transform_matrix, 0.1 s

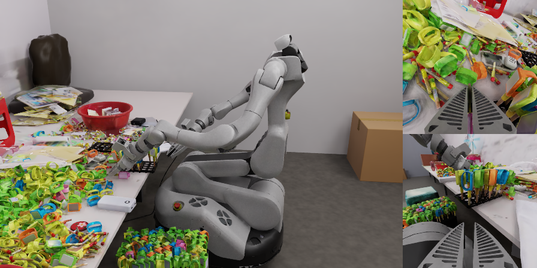R 261 22 17, 35 85 -40, 93 -38 0, 18. L 448 315 23, 72 -14 -68, 7 -96 28, 6. Base. Camera -430 1804 829, 27 -90 -34, -96 -28 0
right matrix: 0.153 0.926 0.345 0.261 0.365 -0.378 0.851 0.022 0.918 -0.005 -0.396 0.017; gripper: 0.018
left matrix: 0.688 0.071 0.722 0.448 0.249 -0.958 -0.143 0.315 0.681 0.279 -0.677 0.023; gripper: 0.006
base: 0.000 0.000 0.000

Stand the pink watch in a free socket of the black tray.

right matrix: 0.153 0.926 0.345 0.261 0.365 -0.377 0.851 0.022 0.918 -0.004 -0.396 0.017; gripper: 0.020
left matrix: 0.681 0.075 0.729 0.439 0.256 -0.956 -0.140 0.321 0.686 0.282 -0.670 0.028; gripper: 0.000
